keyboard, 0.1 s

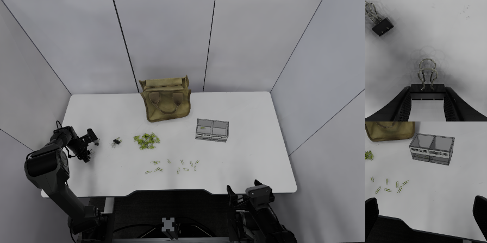R 214 778 194, -23 52 82, 97 10 21, 99. L -468 982 395, 0 100 0, 62 0 -78, 32. Camera 1030, 0 86 51, 100 0 0

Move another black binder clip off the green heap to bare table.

L> f4 x7
